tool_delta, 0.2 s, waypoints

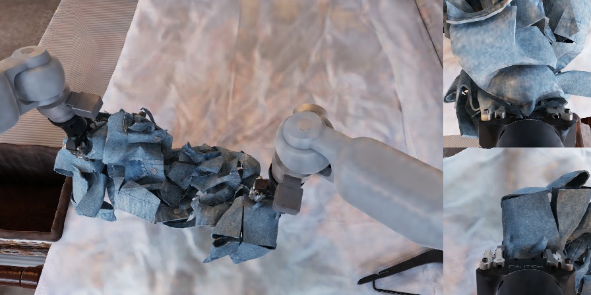R 101 768 379, -11 99 10, -96 -13 24, 52. L -306 767 524, 8 99 8, -24 10 -97, 36. Camera 990, 0 81 58, 100 0 0

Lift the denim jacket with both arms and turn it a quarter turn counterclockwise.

R480503453494494500461 L506478452511503500464
